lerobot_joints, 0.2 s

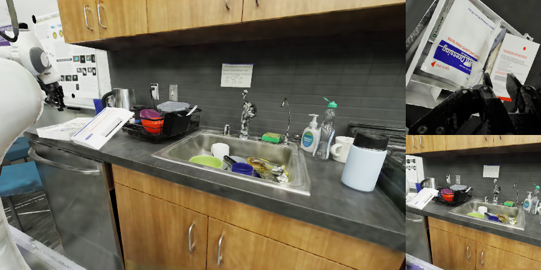R joints 76 30 -30 -97 9 153 102, 516 590 147, 39 27 -88, 73 50 48, 26. Camera -49 -367 280, 90 32 -29, 34 -94 2
{"j1.pos": 76.2, "j2.pos": 30.4, "j3.pos": -29.7, "j4.pos": -97.3, "j5.pos": 8.9, "j6.pos": 152.6, "j7.pos": 102.3, "grip.pos": 29}

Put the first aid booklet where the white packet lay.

{"j1.pos": 81.6, "j2.pos": 34.7, "j3.pos": -35.8, "j4.pos": -98.4, "j5.pos": 6.2, "j6.pos": 159.4, "j7.pos": 113.2, "grip.pos": 29}
